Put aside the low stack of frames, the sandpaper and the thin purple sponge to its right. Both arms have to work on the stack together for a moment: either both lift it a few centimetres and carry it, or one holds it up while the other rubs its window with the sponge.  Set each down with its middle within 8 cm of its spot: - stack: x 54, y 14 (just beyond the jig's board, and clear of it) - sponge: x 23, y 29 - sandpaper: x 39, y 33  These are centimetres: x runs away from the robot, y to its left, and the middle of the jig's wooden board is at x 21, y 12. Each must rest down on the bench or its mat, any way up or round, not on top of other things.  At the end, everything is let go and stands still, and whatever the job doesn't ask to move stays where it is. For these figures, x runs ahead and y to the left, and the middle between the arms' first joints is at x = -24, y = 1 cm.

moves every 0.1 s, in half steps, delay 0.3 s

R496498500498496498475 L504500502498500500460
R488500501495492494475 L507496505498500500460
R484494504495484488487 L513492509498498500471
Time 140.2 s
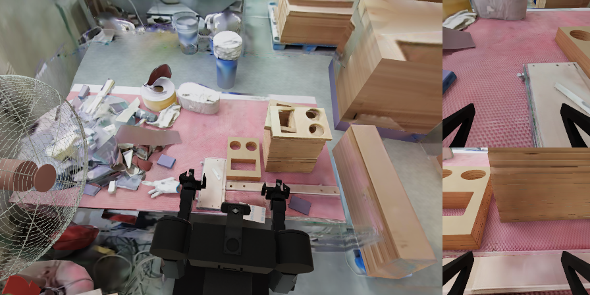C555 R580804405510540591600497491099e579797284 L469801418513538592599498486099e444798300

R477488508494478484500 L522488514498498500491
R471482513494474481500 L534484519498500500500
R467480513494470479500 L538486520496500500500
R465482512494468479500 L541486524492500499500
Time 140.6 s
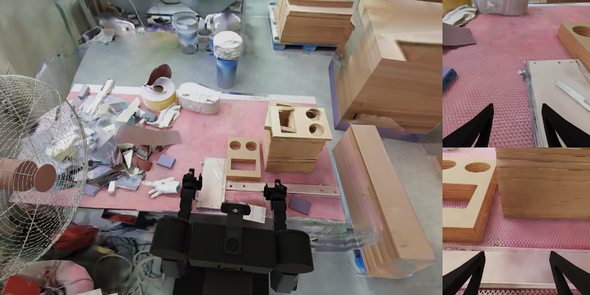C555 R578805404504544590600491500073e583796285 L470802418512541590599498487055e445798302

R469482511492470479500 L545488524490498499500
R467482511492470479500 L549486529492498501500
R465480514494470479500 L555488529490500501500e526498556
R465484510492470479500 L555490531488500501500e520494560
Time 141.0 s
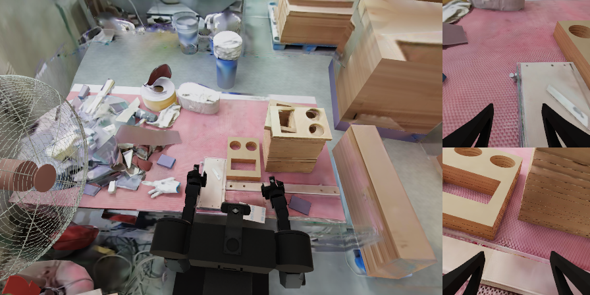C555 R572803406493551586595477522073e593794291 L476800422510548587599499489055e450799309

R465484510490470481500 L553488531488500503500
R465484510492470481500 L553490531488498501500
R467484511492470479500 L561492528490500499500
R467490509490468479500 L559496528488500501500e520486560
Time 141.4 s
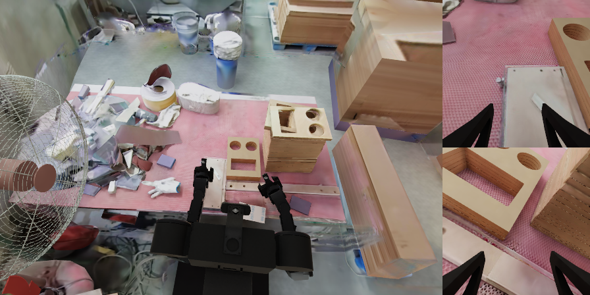C555 R566801408484560579584466543073e601790299 L485799427508556582600499491055e456798319

R469490511490470481500 L555500529488498501500e513482565
R475496513488472479500 L555498531490502505500
R475502513488472479500 L549504527488500503500
R478504516488472479500 L557508524488498501500
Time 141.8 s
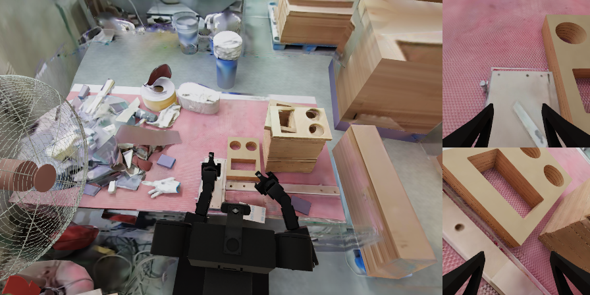C555 R560797409477567571567458562073e606786310 L497798432508564577600497492055e463796329

R480508518488472479500 L563506524488500501500e522476558
R482510524488472479500 L556510520488500503500e508474557
R486514524488474479500 L542510522493502507500
R496514517490484485500 L516512514494500505500
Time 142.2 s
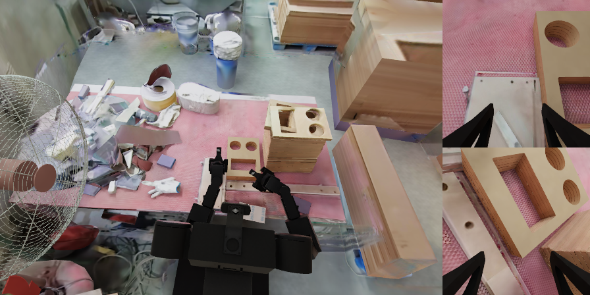C555 R554796412473575560545455577073e610780322 L506799436506571570600497495055e467793339

R496516517491486487500 L519512508
R492520517488480485500 L525506509496500500500e497484530
R492514523491484487500 L527502509e494480537
R494512521493488491500 L518496514500502504500
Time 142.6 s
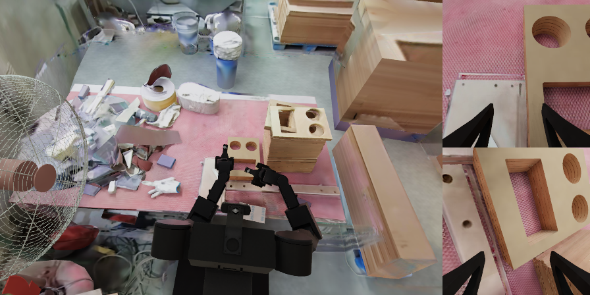C555 R552798415474582552528455585073e610774333 L511801439504574567600500494055e469789346

R487516511491488491500 L497508510
R485516512493488491500 L497512508
R485510514493488495500 L503506508498500502500e483486526
R491512513493490493500 L505502510e481482532
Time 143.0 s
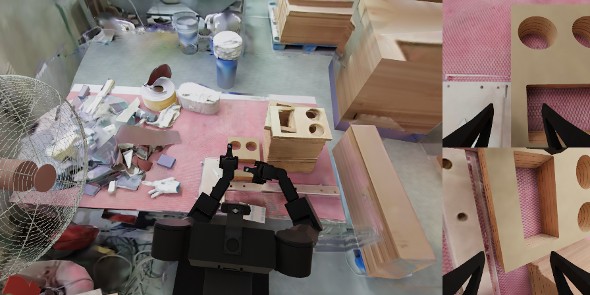C555 R552800419477586545515457589073e610770339 L516801440505576565600499494055e470787350

R491512513495492492500 L499498514503500508500
R489508507498494496500 L491506509
R492508503 L492506505
R494506501 L494500505
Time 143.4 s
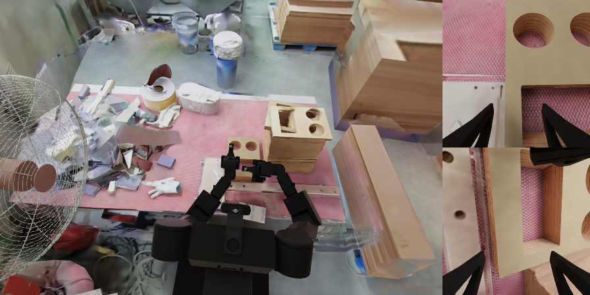C555 R551800421477588541507459591073e609767344 L518802441505577564600498494055e469785353

R496506500 L496498504
R494506501 L496498504
R494506501 L496498504
R494504503 L496498504
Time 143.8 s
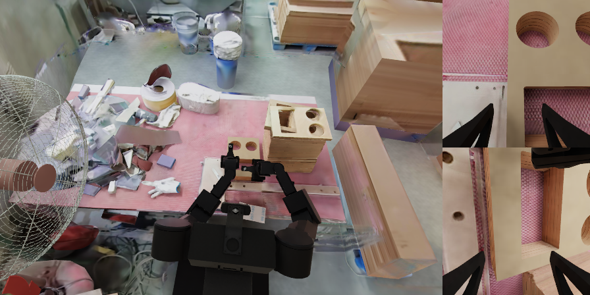C555 R550801421477588541506460591073e609767345 L518803441504577563600499495055e469785354

L496498502
L494500503
L496502500
L494502501
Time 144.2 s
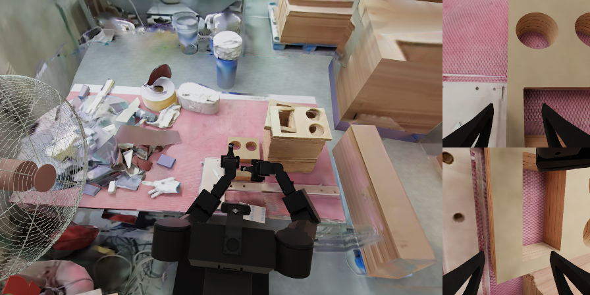C555 R550801421477589540505460592073e608767345 L518802441504577564600499495055e469785354

hold
hold
hold
hold
R506524503 L500520504
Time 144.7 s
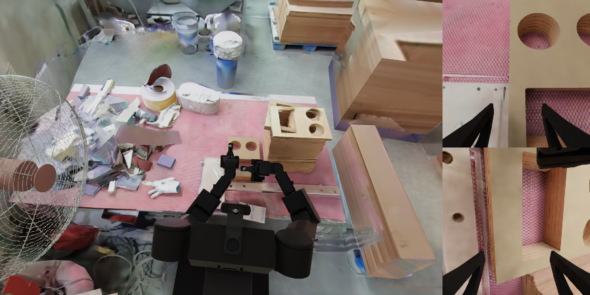C555 R550801421477589540505460592073e608767346 L517803441503577564600500495055e469785354

R511548507500498500500 L499540508
R510564499 L498558502
R507562493 L500554498e494498503
R505552487 L502540496494498499500e491496507
R503548486494500499494 L498530496
R501540488496500500494 L500526498
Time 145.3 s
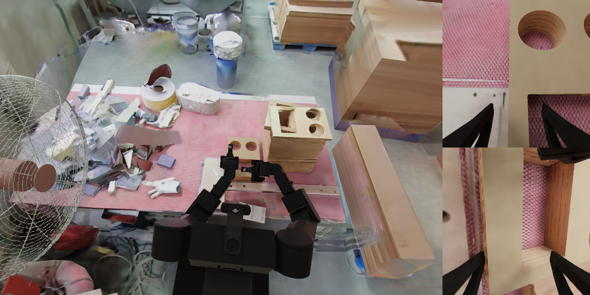C555 R551809424477588542504458591073e608767346 L518809443504576565600498495055e468785354

R499528490 L502516498
R501520490 L502512496
R501514492 L504506496e494498505
R501514490 L504506496e494498505
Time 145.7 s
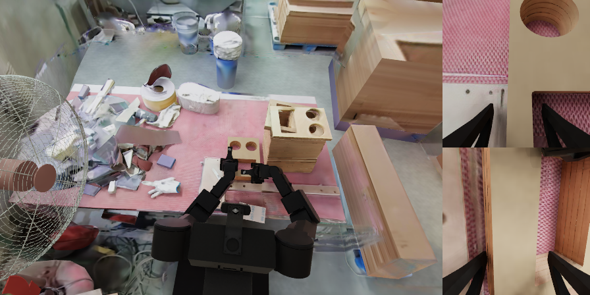C555 R551814424477588541503459591068e608768345 L517814443502576564600501496055e467785354

R501514490
R501514490
R499508492 L500500500
R500500496 L500498500
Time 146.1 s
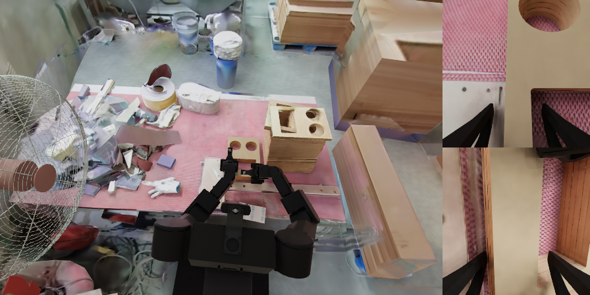C555 R551815424477588541504459591068e608768345 L517815443503577564600500495055e467784355

R500494498 L500496500
R500492500 L500494500
R498492500500498502460 L500494502502500500460e487492511
R496492500500498502460 L500494502502500500460e487492511
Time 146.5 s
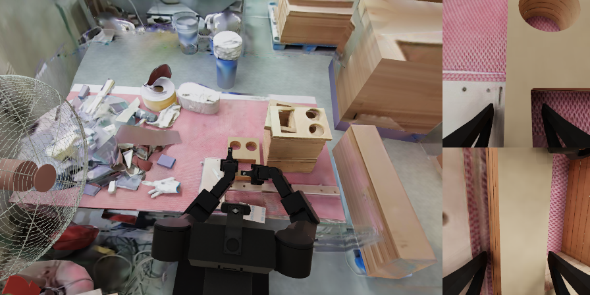C555 R552816423478589540504460591068e608768345 L517815443503577564600500495055e467784355

R498492502500500502460 L496492502502502502460
R498490504500502502460 L500494500500500500477
R498490504502500502460 L500496500500500500477
R496492504 L500498500500500500477
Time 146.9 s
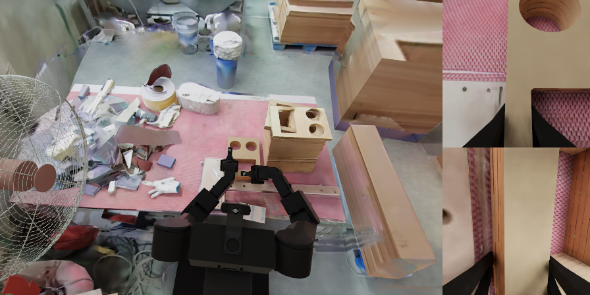C555 R552816422478589539503460592053e608768345 L517815443503577564600500495023e466784356

R499478510 L499482508
R500464516 L499468514
R499468514 L500468516
R498472516 L500472516506500497490
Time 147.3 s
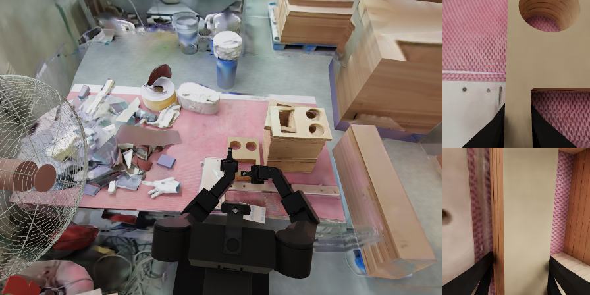C555 R552816422478589539503461592053e607768345 L517815442503578563600500495023e466783357

R498474516 L499474514508500497490
R498474516 L500474516508500499490
R498474516 L499474514508500499490
R498474516 L499474514508500499490
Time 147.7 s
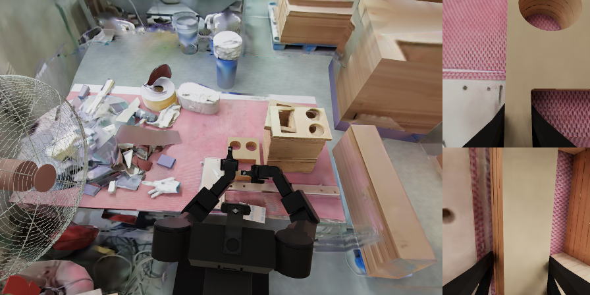C555 R552815422477590537503463593053e607768345 L517814442503579561600500495023e466783358

R498476516 L499476514506500499490
R498476516 L501476514506500499490
R497478514 L499476514506500499490
R497480510 L499480512506500499490
R497488506 L501486506
R496492502 L500494502
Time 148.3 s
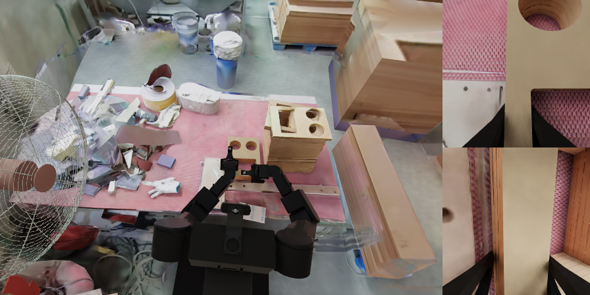C555 R552814423477590538503462592053e607767346 L517813443503579561600500495023e466782358

R496494500 L500496502
R496494500 L500496502
R498494500
R498496500
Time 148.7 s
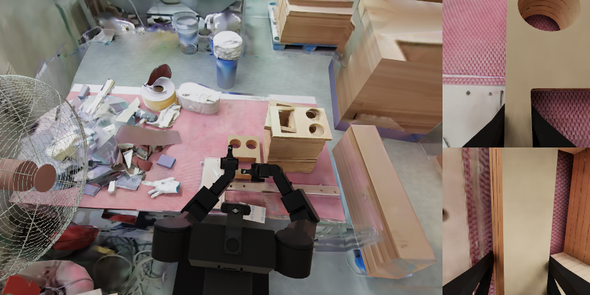C555 R552813424478590538503461592053e607767346 L518812444503578563600500495023e465782358

R498496500
hold
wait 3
L502504498
L502506498
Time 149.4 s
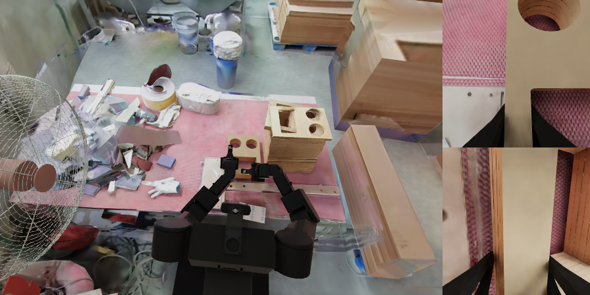C555 R552812424478589539503460592053e607767346 L518811444503577563600500495023e465782359

L502506498
R498490502 L500494500
R501478506 L500480504
R496454519 L498456516
R491436529 L495438529
R472448545502502500490 L475448547504502500490
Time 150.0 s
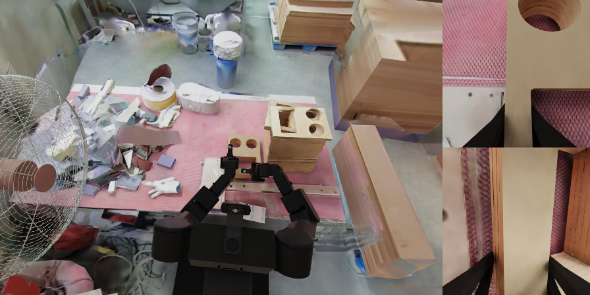C555 R552811424477589538503461592053e607766347 L518809444503578563600500495023e465781360

R453470555 L456470557e464466540
R452496543496502502490 L452498545e465472530
R452512539494504503490 L454514541494502505490
R454514543494504499490 L456520545494502501490
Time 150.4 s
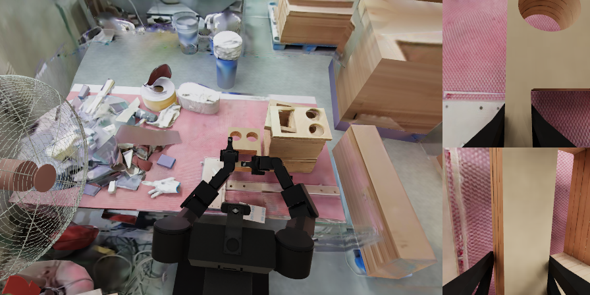C555 R549799432478588541503458591053e604763353 L515798453506576565600498494023e463776365

R449510547 L449514547
R449506551498502498490 L447510552496500500490
R451510553498504498490 L453516553
R453516547496504498490 L451520547
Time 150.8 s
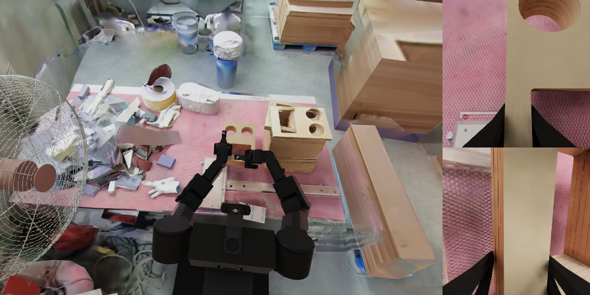C555 R539800441478589541505460591053e595759361 L506798462506576564600500492023e458771371

R450520545496504496490 L450528545494500501490
R451522549496504496490 L451530549
R454520543496504496490 L452528543
R462526538496504496490 L459534536494498501490
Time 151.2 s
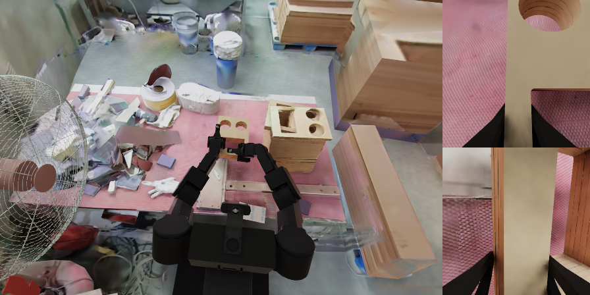C555 R531800451478588542508458591053e584753370 L498798473507575565599500489023e455764376

R467536534 L465544532
R480532516493502495490 L475542515494498499490
R494536503495502492490 L492546497492498497490
R504540500497502494490 L501550494
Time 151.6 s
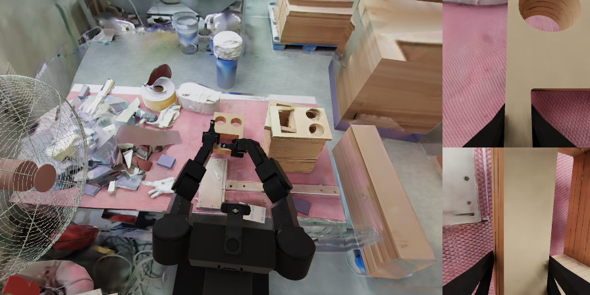C555 R522804460477587543510458590053e574745377 L490801483507575566599501488023e454758381

R506538497497502494490 L503546492494498499490
R508532497497502494490 L503540492494498499490
R506528499497502494490 L503534494
R504522498497502494490 L501530492496498498490
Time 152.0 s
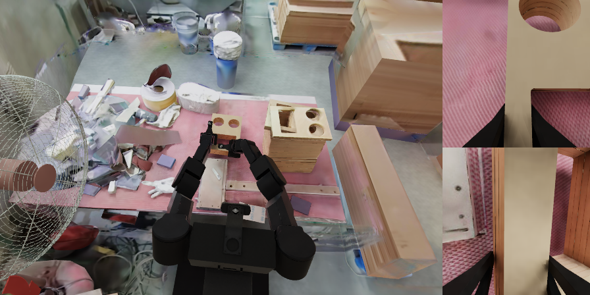C555 R521809460477588541510460591053e567742379 L489807483507576565599501487023e455756382

R506520497497502494490 L503528490496496498490
R506520501 L503526494
R506522499 L503528492
R506520497497502494490 L503528492494498497490
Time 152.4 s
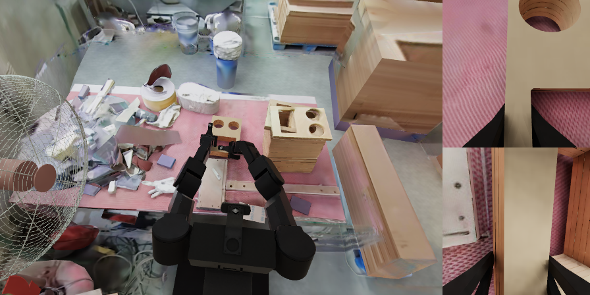C555 R521812460478588541510460591053e565742379 L488810484507576565599501487023e457755383

R508518501499500494490 L506522495
R508514503 L504518496
R508508501499502494490 L503514494
R506506501501502494490 L506510495
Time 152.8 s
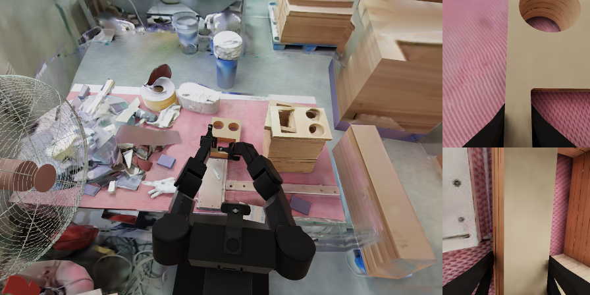C555 R521816460477588541510461591053e563742379 L488814483507576564599501487023e458755383

R508506501501502494514 L506510495498498498525
R506508499500502496512e492492503 L505510493498498498525
R508510499500502496511e492492503 L505514489496500498522
R531534489495502488500 L508534479492500499505
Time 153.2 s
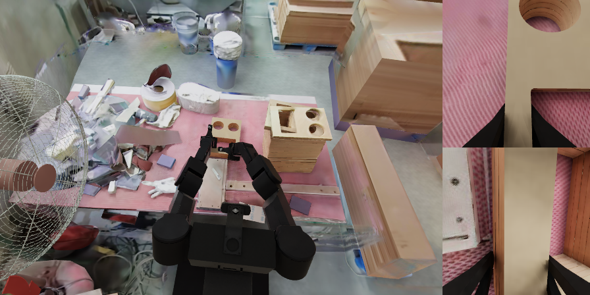C555 R520815460478588541509460591053e562740380 L488814484507576565599501488025e458754384

R531540485493506493500 L502540478492500501500
R529538485491506495500 L500536480492500501500
R527536485491506495500 L500528484494500501500
R531536487493506493500 L501512492
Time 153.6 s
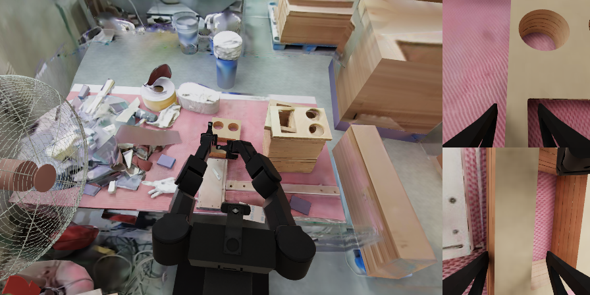C555 R517811462476587543508457590064e561739380 L489810486507574567599500489046e458753384

R515526488496504498500 L504502498
R505514491 L504500500
R503514492
R505512493 L504498500
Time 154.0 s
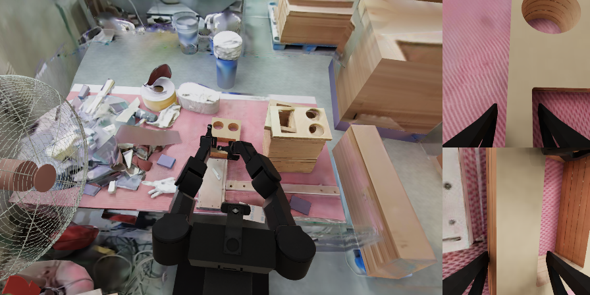C555 R520814462479588543509458590064e561739380 L488814483507576564599500489046e458754383

R502506496 L504498500
hold
hold
hold
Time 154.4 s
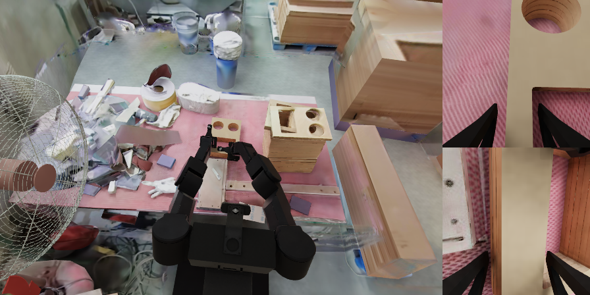C555 R520815461479588542509459591064e561739380 L488814483507576564599500489046e458754383

R496496500 L502498502
R496496500 L502498502
R496498500
hold
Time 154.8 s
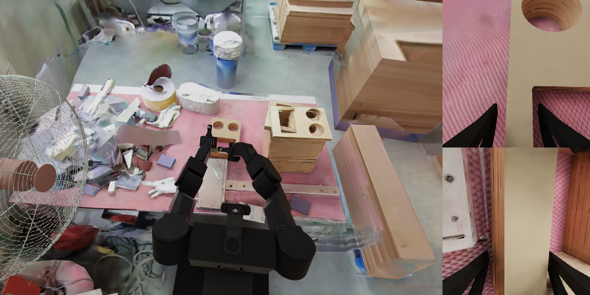C555 R521816461480589542510459591064e561740380 L488814483507576564599500489046e458754383

hold
hold
hold
hold
hold
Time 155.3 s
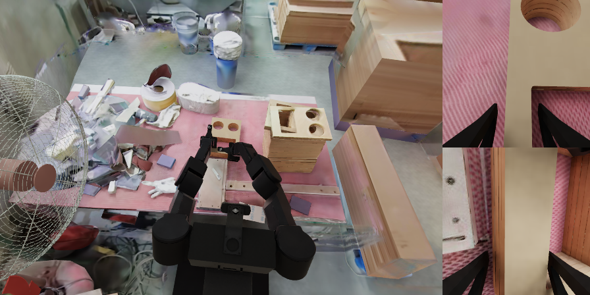C555 R521816461479588542509459591064e562740380 L488814483507576564599500489046e458755383

R500486498 L500484496
R500472496 L499470492
R496446498 L499440488
R492428497 L482424484504502502500
R496428484502498504532 L495426468508516503500
R505438469500500504532 L503442453511526505500
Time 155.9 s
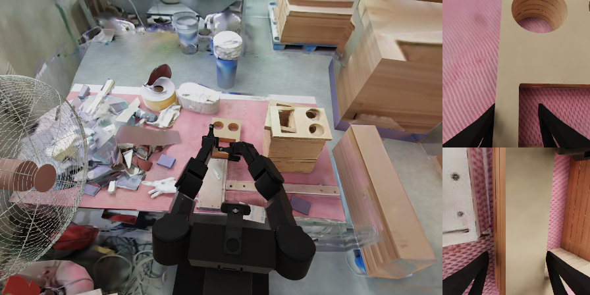C555 R522812459482590540510461592064e567742379 L491811480508579561599498489047e456758381

R507462473501500506519 L498472458507522505500
R517476466501500506500 L492488457503520506500
R525480451496502504500 L495486454503522506500
R535486446498504504500 L497482450504524504500
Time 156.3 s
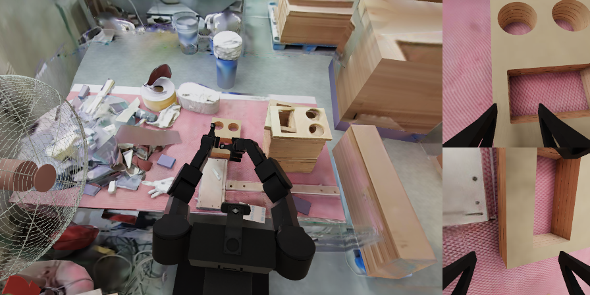C555 R525802454481590540511462592095e578748374 L494801471516578561597499475047e447764375

R537488446498504502500 L498492444500524504500
R531480445498502504500 L498490444501524506500
R529478449498504504500 L498488446503524506500
R535480448498504504500 L500488446502524504500
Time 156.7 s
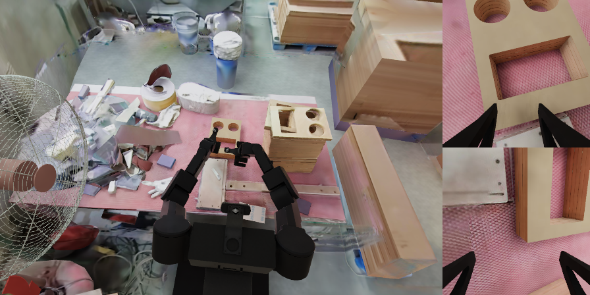C555 R532800443482592536514467593095e587757367 L497799461525579556591500459047e440768370

R537484446498504504500 L500492442501524506500
R541484448498504502500 L498494444501524506500
R541486448496504502500e556502462 L500492444500524504500
R541484450496506502500e565490465 L500494442501524506500e471510475
